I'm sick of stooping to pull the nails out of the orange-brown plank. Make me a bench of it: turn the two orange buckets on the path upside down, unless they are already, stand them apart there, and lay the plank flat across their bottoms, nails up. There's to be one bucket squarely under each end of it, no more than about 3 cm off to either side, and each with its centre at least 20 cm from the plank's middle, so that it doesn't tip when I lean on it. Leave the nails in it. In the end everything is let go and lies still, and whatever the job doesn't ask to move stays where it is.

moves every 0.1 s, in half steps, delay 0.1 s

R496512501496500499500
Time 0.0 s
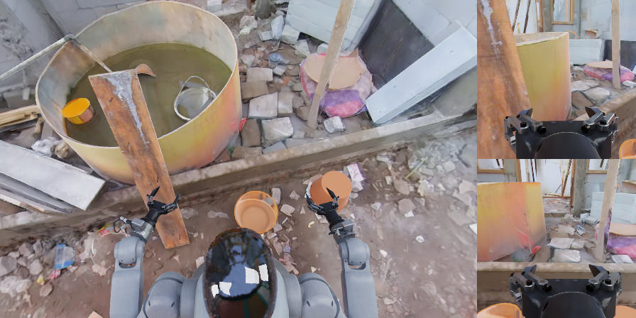C561 R585760359477529593597497525097e602759201 L422757360531528591595502468097e401763204

R492524500492500500500
R480546502485500500500e542464507
R471564502479500500500e556454515
R456592500470496498491
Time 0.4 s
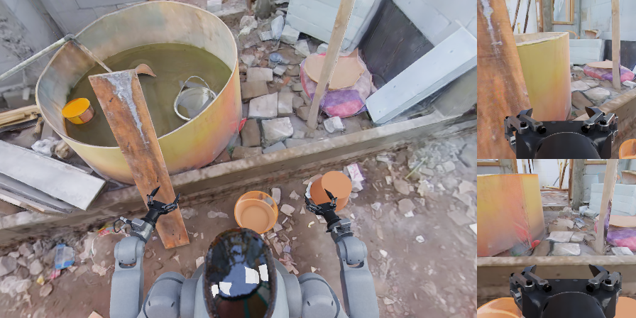C561 R583769360478538590597500524097e607757204 L422757360531528591595502468097e401763204

R450608500464498498491
R446622501460498499488e573474577
R440628503461498501493e599442602
R444636500458496498491
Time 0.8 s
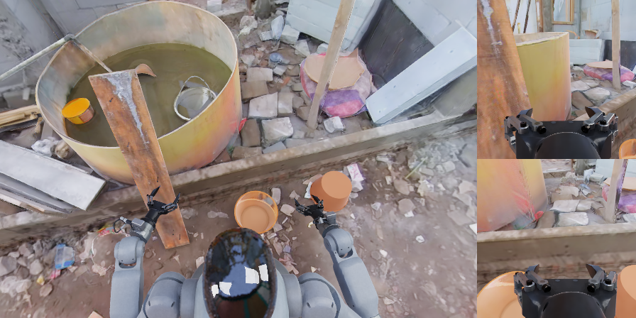C561 R573791360478559578597507522085e619752218 L422757360531528591595502468097e401763204

R445636497455496496494
R447636497455496496491e555468651
R450642494455496496493e534476652
R457640490457498496491
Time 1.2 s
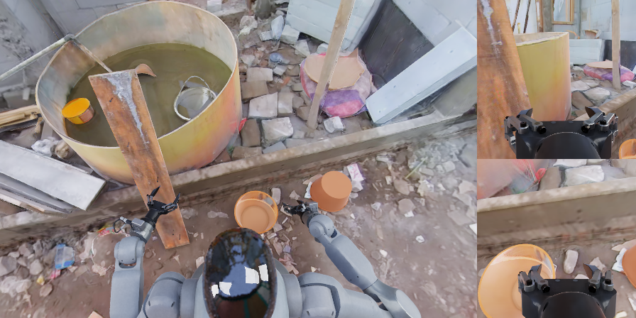C561 R562815362477579557597513521075e630747245 L422757360531528591595502468097e401763204

R459638487457498496494
R461616488464498498493e488502614
R472596489472498496500
R481570491480500497500
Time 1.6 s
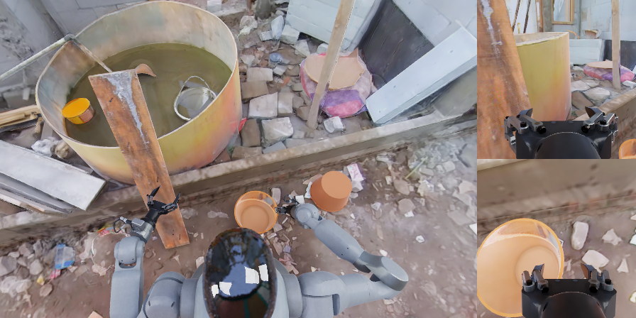C561 R555837361479591537597516517067e630747266 L422757360531528591595502468097e401763204

R483548492485500500500
R493522496494500500500e496494528
R499508498e500492515
R501504496
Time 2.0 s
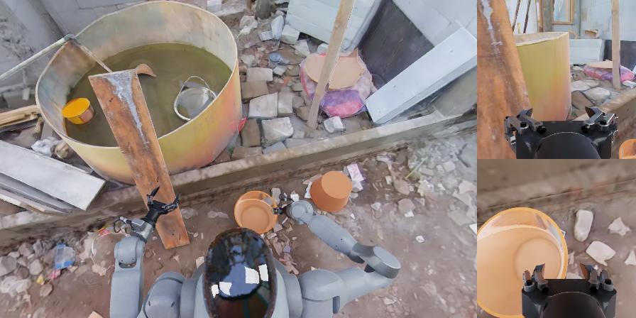C561 R553843360479593532597517517066e628748273 L422757360531528591595502468097e401763204

hold
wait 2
R498512507
R497524511498500499500
R493544519498500499493
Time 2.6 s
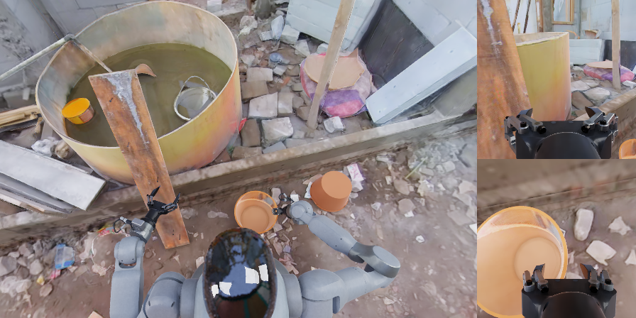C561 R553845361479593531597517516066e627748275 L422757360531528591595502468097e401763204

R490554522500498500493e482506539
R489558518500500500485e483500542
R493558512499500496489
R491548505498498499488
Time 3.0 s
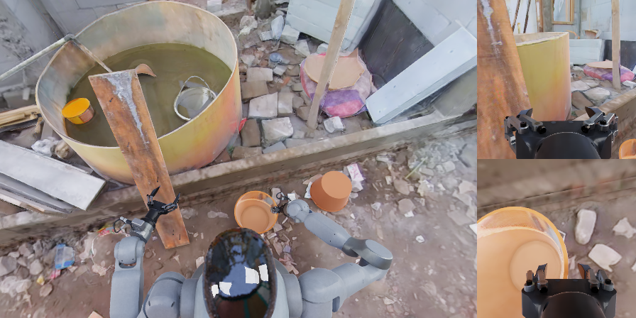C561 R551855365479593531597516516052e624750280 L422757360531528591595502468097e401763204

R490532507498498501493
R498516507e496492522
R499506502e499486519
R504504499
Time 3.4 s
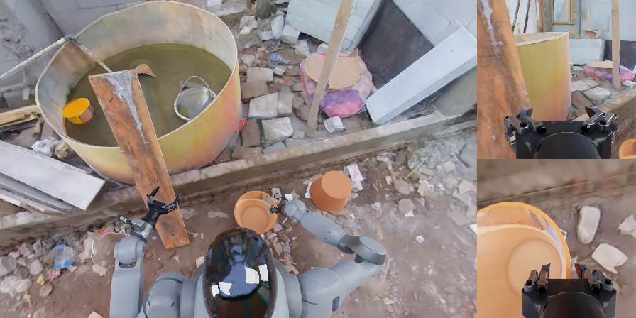C561 R549858367478593530597517517046e622751283 L422757360531528591595502468097e401763204

R505506496
hold
hold
hold
R500500500500500500460
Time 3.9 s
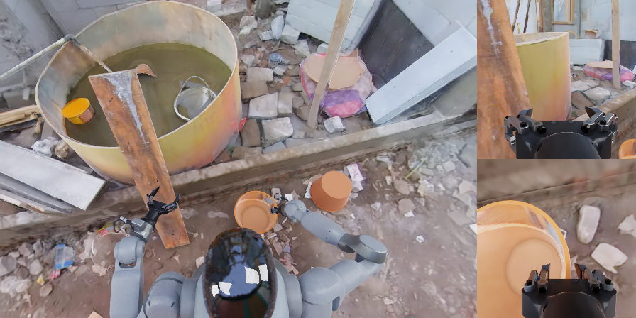C561 R549859366479593530597517517046e622750284 L422757360531528591595502468097e401763204

R500500500500500500460
R500500500500500500465
R500500500500500500485
R500500500500500500494
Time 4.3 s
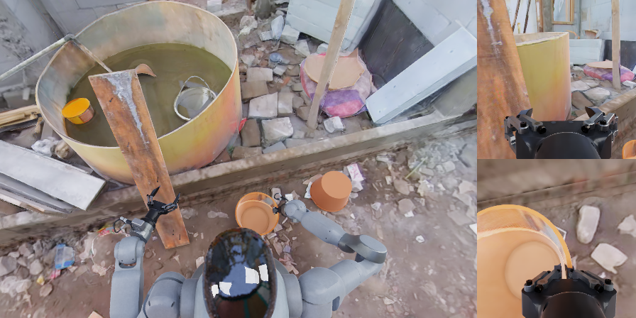C561 R549859366478593530597517517007e622750284 L422757360531528591595502468097e401763204

R501500502502502499494
R501500502502502499494
R500492500
R501486502502498499494
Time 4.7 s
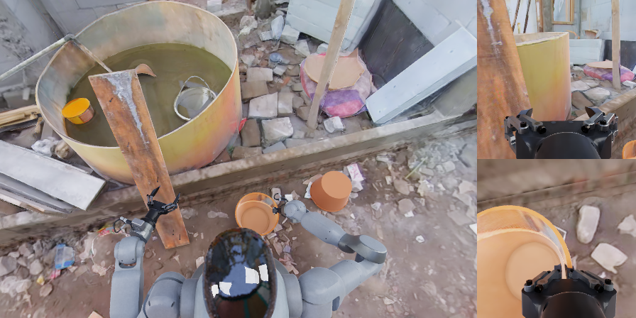C561 R550859366479593530597516517007e623749284 L422757360531528591595502468097e401763204

R499472502504496499494
R492456507506496498494e515464514
R486444510510492497494e517456516
R488440508513488494494
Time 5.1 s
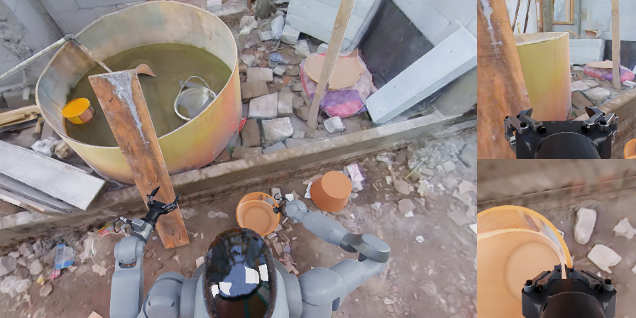C561 R550852368481592533597513520007e624746284 L422757360531528591595502468097e401763204

R488448501516482491494
R485446505522478489494
R483446507523474487494
R483450505523474487494e512464507
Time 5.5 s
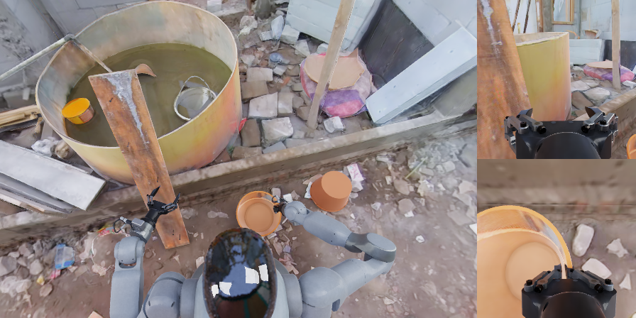C561 R550844368484589543594500534007e627740284 L422757360531528591595502468097e401763204

R481452506525474486494e513462509
R482456501525472486494
R481466493523472487494
R482464497525474486494
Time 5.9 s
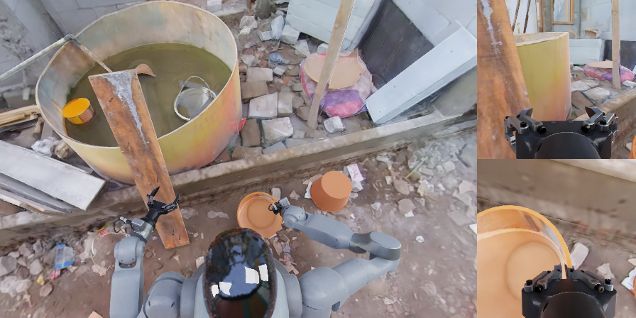C561 R548836369485582555585482550007e629735284 L422757360531528591595502468097e401763204

R480466497525474486494
R480468495525472486494
R479470494525472486494e506480500
R481472493525474486494e505480503
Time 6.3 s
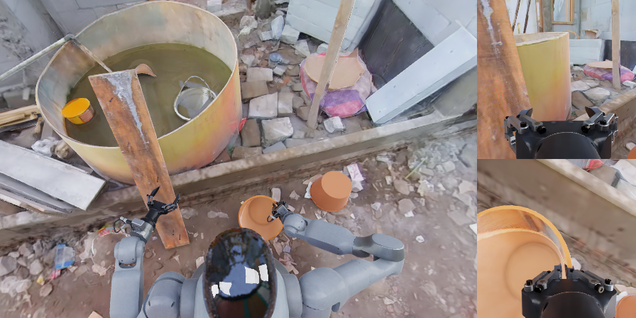C561 R546831369482573566571463560007e631733282 L422757360531528591595502468097e401763204

R483474491525474486494
R484480488525474484494
R484482488525474484494
R482484489525474486494
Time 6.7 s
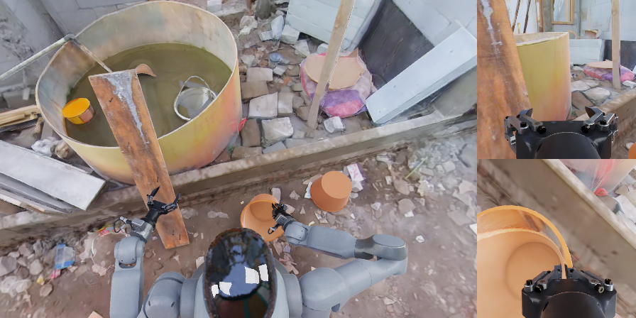C561 R544827367477564574553445564007e632730282 L422757360531528591595502468097e401763204

R483486486525474486494
R487488485525474486494
R489494484525474486494
R491496484525474484494
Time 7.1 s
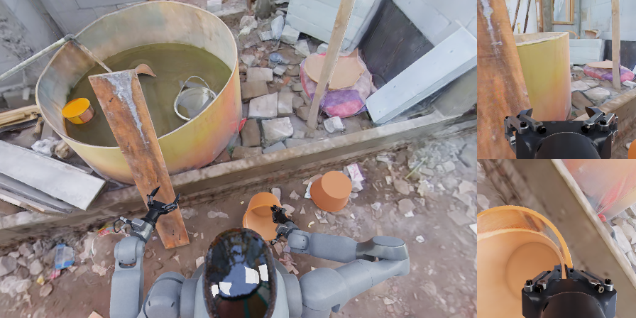C561 R541825364468553579534429561007e632730281 L422757360531528591595502468097e401763204

R491502482525474484494
R491504482527474486494
R492510481527474486494
R492514479525474484494
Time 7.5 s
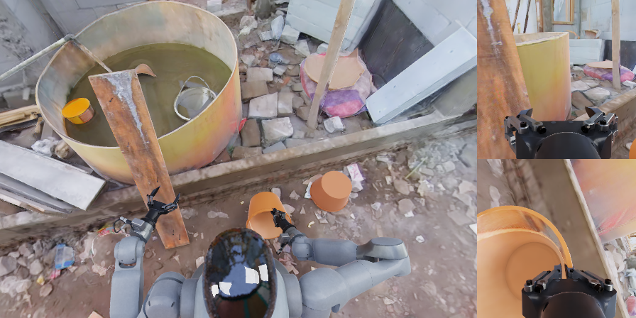C561 R540827361459543581514416552007e632730281 L422757360531528591595502468097e401763204

R492516479523476487494
R491516482524478489494
R492518486518480491494
R493520490514484492494
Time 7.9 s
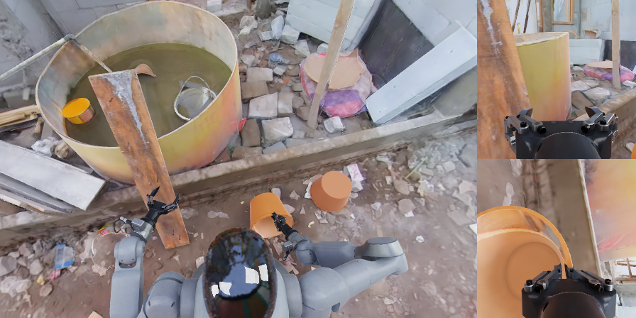C561 R539832356450536579498409540007e631733282 L422757360531528591595502468097e401763204

R494518495513490494494
R493518496510492497494e490524501
R491516496508492498494e493522498
R493510504506496500494
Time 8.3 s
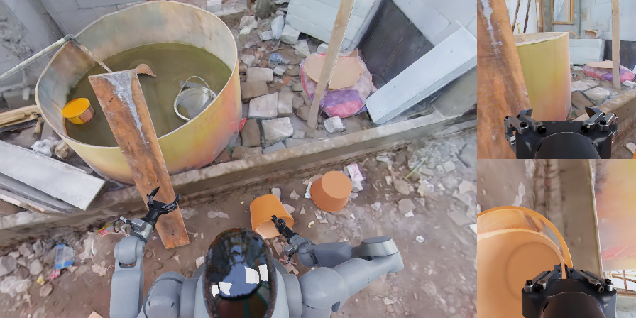C561 R539837354446533577491407534007e629736283 L422757360531528591595502468097e401763204

R495508506504498501494
R497508503
R498506501502498499540
R498504501500500500540
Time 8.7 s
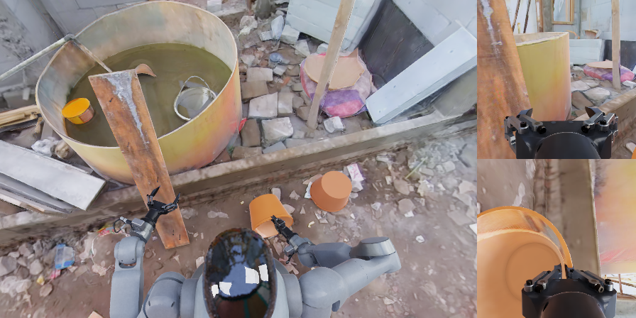C561 R539838355445531578491406532012e629738283 L422757360531528591595502468097e401763204

R496500499500500500540
R496500499500500500523
R496500499500500500510
hold
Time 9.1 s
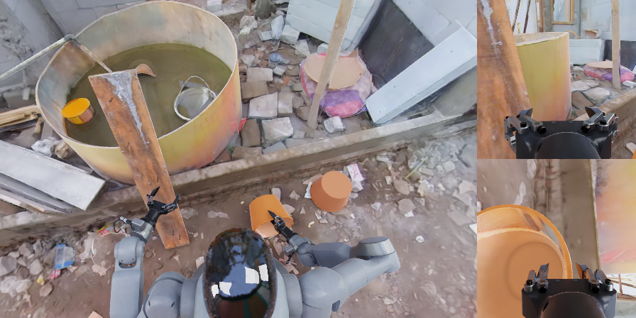C561 R539838355446532578491406532053e628738284 L422757360531528591595502468097e401763204

hold
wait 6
R506496492 L506510500496498501500
R510494485 L513520500492496500500
R523488466 L532538501484494503493e468476505
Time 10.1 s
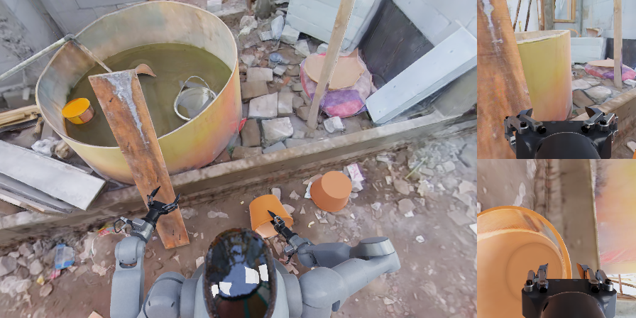C561 R539837354446531578491406532054e629737282 L422759360529531591595501470097e399762205

R534484452 L542552500480492504493e456474513
R555484444496500499500 L562578497470492505486
R570484446494500500500 L570594498465490502490
R589490463487498498496 L583600499464492504484
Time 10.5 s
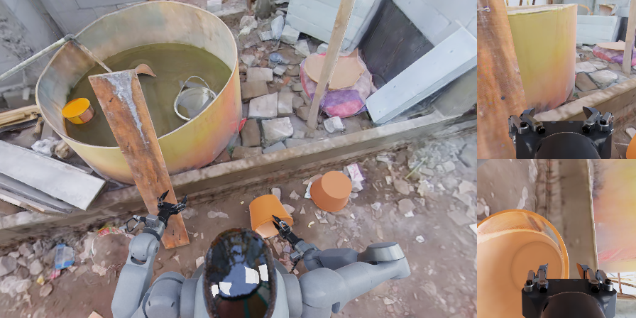C561 R547834345445533577491406534054e634730276 L431773360520548585598498479083e388758214

R601498481482498495500 L584610496462494505489e402462641
R617510516473498493489 L585612498464500504483e441492647
R623524537463498494491e520446446 L577614500465502502488
R624528568457498490483e509466468 L575614501468504499483
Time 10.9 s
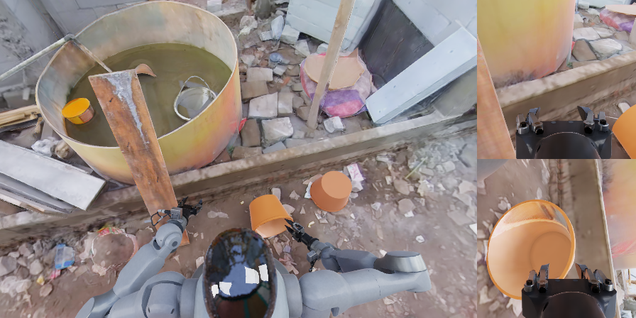C561 R566838344443550565488416553044e638720268 L447796360516569570598495483064e375755239

R615528585453496489488 L576614503470508498489e510526605
R586530600449494490480 L576616503474514495484e508514590
R561538603445494489485 L570614504477520492489
R518536603445492491480 L570616502480526487483
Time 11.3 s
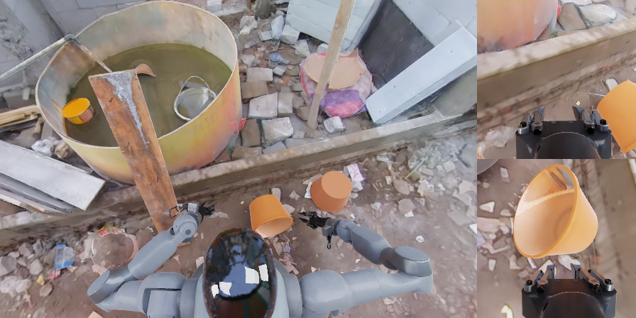C561 R584847358446575537480446582023e636719275 L464818360526580554596486474046e377759257

R490536601448492492487 L568618503483532484488e508502556
R468532584458492493489e425560628 L563620502487536483483e509498560
R463528571467492493495e419560607 L561620503489538483489
R465518550478496496492 L561620503486538481484
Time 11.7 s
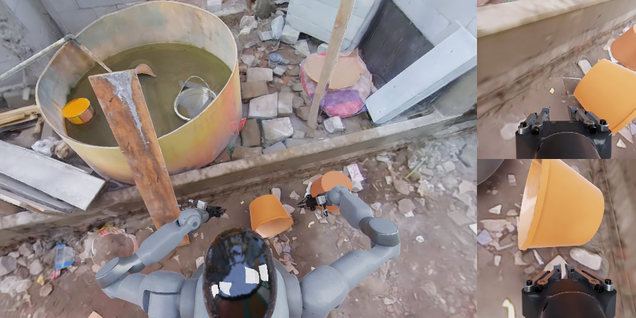C561 R580853372448585506474477594005e625728297 L480840360550578537582470452027e381761269

R470510540487498498495 L562622505486538481489
R487506519494500500500 L556616506489536483486e557518594
R497502511 L551612504489534484491e570518596
R504502501 L535596506492528488492
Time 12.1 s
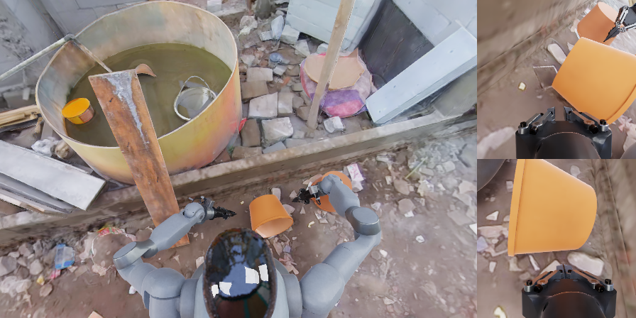C561 R576855377449586501473483595000e617733305 L495860360569571514560455434010e392766284

R504500501 L527582507493522492500
L514560506494514495494
L510540507497510497500
L500522506
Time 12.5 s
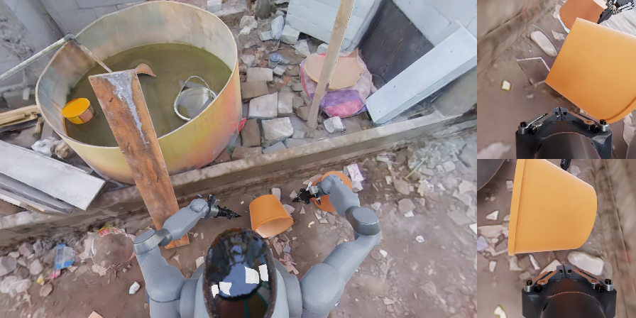C561 R576855377449586501473483595000e617733305 L501872360574567502548449429000e403769294

L495510506
L497502503
hold
hold
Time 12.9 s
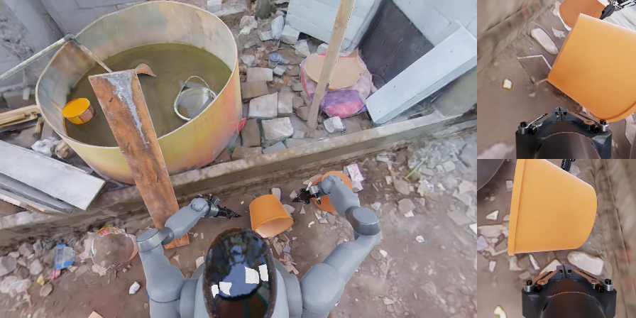C561 R576855377449586501473483595000e616733306 L501873360574567502548449429000e406770296

hold
R485510498499496498500 L518502499500496500500
R470518498499494498500 L534508496500492500500
R446530495499490498500 L559510487498490499500
R438538493499488498500 L569514486498488499500
R435536492500488500500 L562502492498490499500
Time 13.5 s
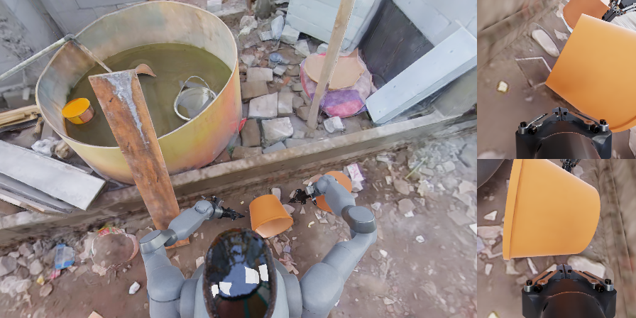C561 R568860376450586498468483593000e613735308 L510875360574567507553449432000e409773294

R441530492500490500500 L548494492498494499500
R455516490499494498500 L532484501
R464506490e500512494 L529482500
R467500487e505510490 L523482500
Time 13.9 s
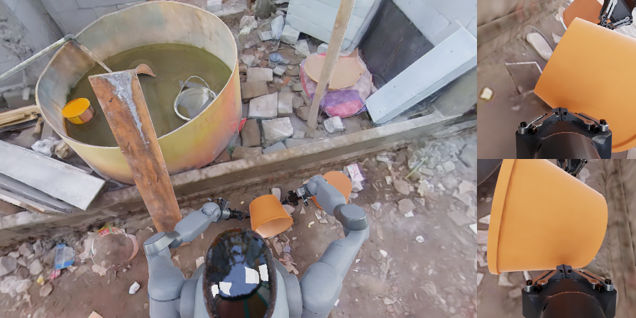C561 R562863376452587497464483592000e610738310 L516874360573568509555449434000e412775293

R460500485 L527478500
R460500485499496504500 L527478500
R462500484499494504500 L527478500e501494510
R462500484497494505500 L527478500502500493500e501494510
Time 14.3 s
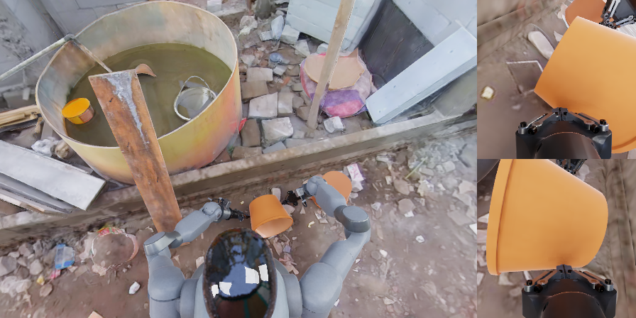C561 R562863376452588498465483592000e611738309 L516874360572569509557449435000e412775294

R462500484497496505500 L527478500503502495500
R462500484498496507500 L527478500502502493500
R462500484498494507500 L527478500502502493500
R462500484498494507500 L527478500502502493500
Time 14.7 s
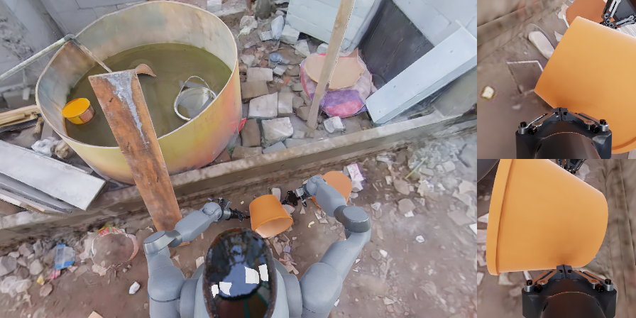C561 R562863376452588499466483592000e611738309 L516874360571569509557450435000e411774294

R462500484497494505500 L527478500500502494500
R462500484497496505500 L527478500500502494500
R458500483497496505500 L532474501502502493500
R451500481497494505500 L540470503502502493500
R450492479500494506500 L541462505503502495500
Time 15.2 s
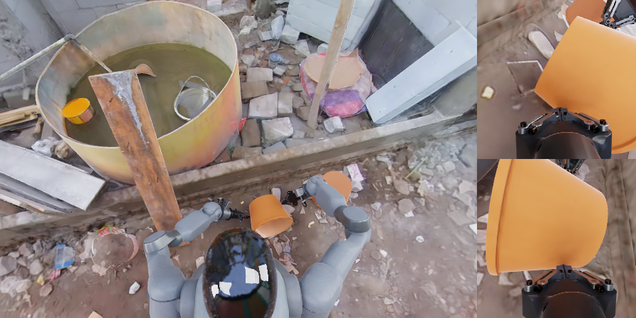C561 R562863376453588499466483593000e612738308 L516875360571570509557450435000e411774294

R451486481502494508500 L541456505505502494500
R450472479505494511500 L542442507510502493500
R451462483510494512500 L542428508516502491500e476484505
R445450485517494514500 L537414512521504494500e466478504
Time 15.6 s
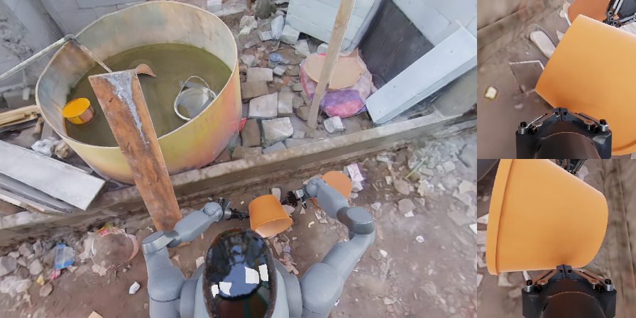C561 R561860375452588503466478592000e616736305 L515872360568572512560455433000e408772294

R440446486522494517500 L532406516527506498500
R430444487527492521500 L520402519532504501500
R423446487530492524500 L516402518534506502500
R414450484531492526500 L507406517537506504500
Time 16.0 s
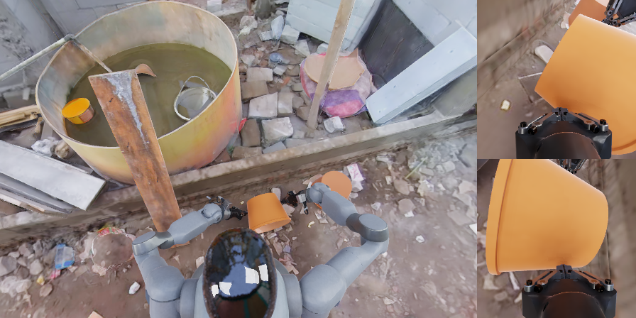C561 R556851377445581520469457585000e623732297 L510862364561575525562475425000e399768292

R409454483531492526500 L505410517537506506500
R405458488533492528500e511524466 L502418514538504508500
R402462491535490527500e503534474 L501424510538504508500e467474495
R396466495533490528500 L500432506537506506500e471476492
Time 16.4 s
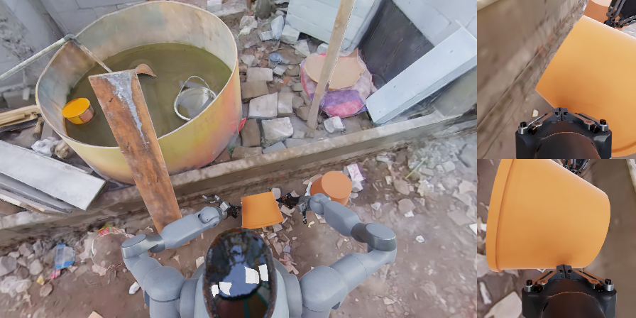C561 R548847378436566538474434571000e626735291 L500852369551574545563503423000e391763289

R392468501533488528500 L495436510538506508500
R391478499535486527500 L493446512538504508500
R393488498535486527500 L497456505537504506500
R396496499535488525500 L501468502537502506500
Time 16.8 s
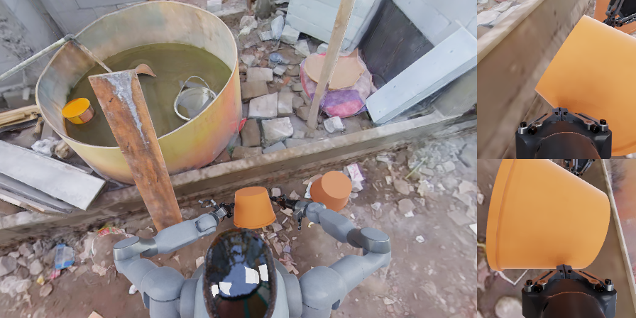C561 R538844382427545551482415549000e623743290 L489846374541565563561532427000e386760285

R396500499534486523500 L501476502537502506500
R401510498531486522500 L507490496533504505500
R403516497531486522500e418588518 L507500496531502506500
R414522486522488517500e426574511 L517510489521502500500
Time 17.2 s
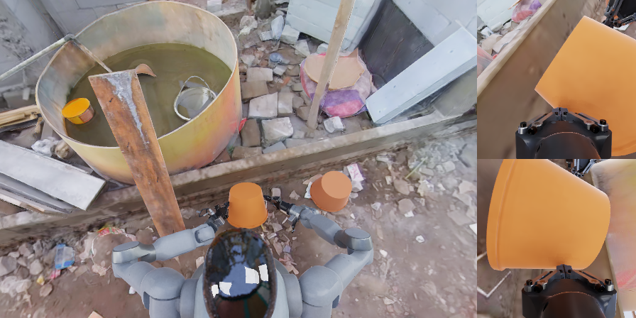C561 R529847386421524556490404526000e613755293 L481847377533552579557556440000e386762282

R429524479510490514500 L529514479513504496500
R439516464498490509500 L540512467500506492500
R447518449489490505500 L546512457490506488500
R452522431480490502500 L551514445481506487500e501510483
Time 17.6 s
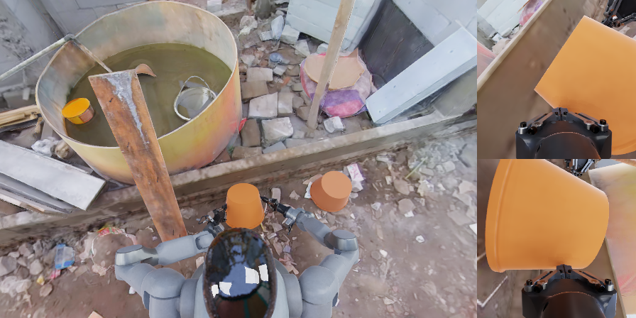C561 R528852385421520557492403523000e607762293 L480851374532549581557558442000e387764280

R455526419473490500500 L547520434476506488500e498506480
R442536402466488499500e529488477 L555526425469506486500e498508480
R454520415473490502500 L544520437474504489500
R476510461487496500500 L549514446478504488500e503508489
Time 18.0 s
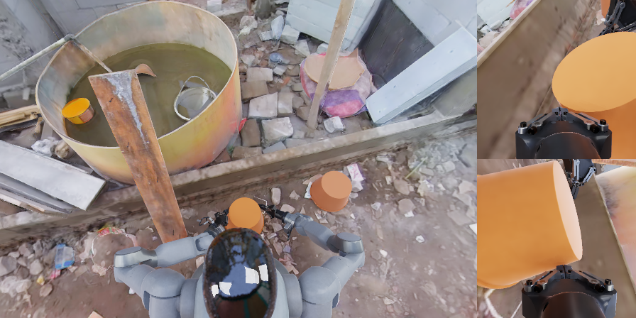C561 R523857373419529551491408538000e611760290 L482855368534557575559548436000e386764278

R480510466489496499500 L554512449482506489500e507512488
R472512462487496500500 L538514460485504492500
R469514457487494500500 L538516460485504492500
R463510459492492500500 L539514462488506493500
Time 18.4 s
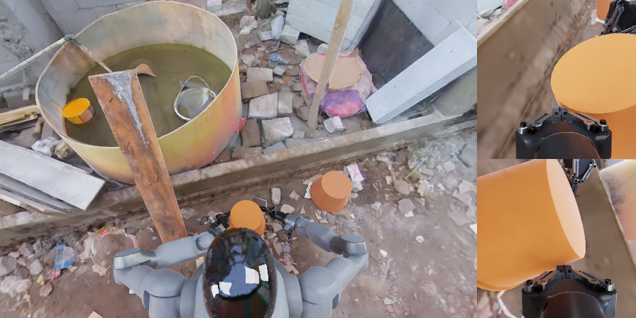C561 R525858372421534551489410543000e613759289 L484856364536561570561542433000e386765277

R462512457492492500500 L538516460488506493500
R461514453490492501500 L539516455488506493500
R462516449488490501500 L540518451486506494500
R461516447488490501500 L540520451486508494500
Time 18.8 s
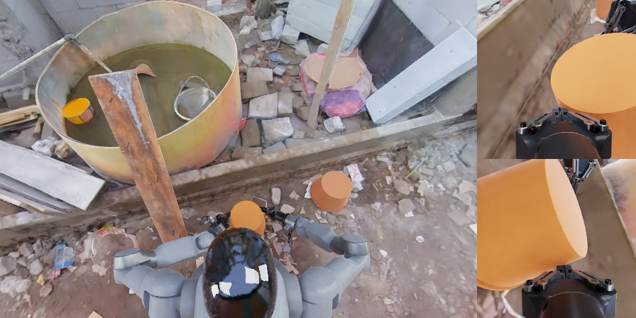C561 R525859371422536551489412546000e614758288 L484857363536564568562539432000e386765277

R459516447488490501500 L540518451488508493500
R458516448490490501500 L540516451487506491500
R458514450492490502500 L538516453488506493500
R456512450492490502500 L539514455490508495500
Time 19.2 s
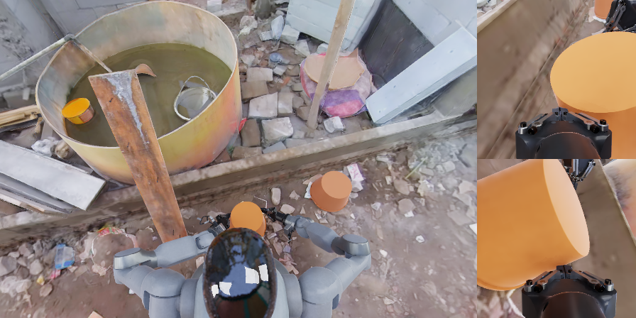C561 R526860371422538550488413548000e615758288 L485858362536565567562537431000e386765277

R456512450492490502500 L539514455490508495500
R456512450493490504500 L536514454490508495500
R454512451493490504500 L537512456490508495500
R454512451493490504500 L537512456492508494500
